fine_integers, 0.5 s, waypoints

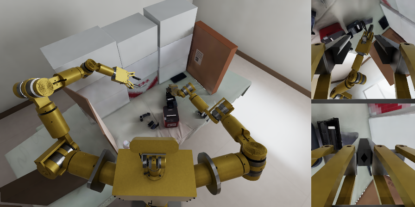R 773 -108 105, 72 17 -67, 65 16 74, 0. L 573 129 390, 34 -56 -75, 90 -6 44, 44. Camera -193 -15 1255, 56 2 -83, 2 -100 -1
77261,-10818,10529,15396,19525,8679,0,57342,12909,38957,18797,15390,-1348,4428

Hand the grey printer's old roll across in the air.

73035,-11475,10834,15985,20334,7769,0,57346,12910,38959,18797,15389,-1346,4530
